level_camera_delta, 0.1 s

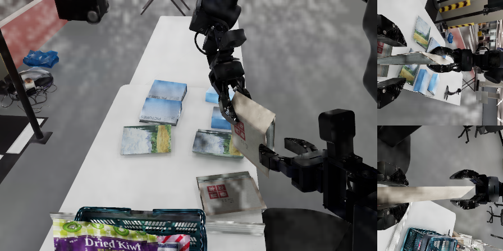R 139 491 637, 27 61 -75, -94 0 -34, 25. L 198 470 502, -31 37 88, 94 0 33, 58. Camera 764, 0 63 78, 100 0 0

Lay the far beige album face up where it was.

R500500500500500500487 L494508509499499499501
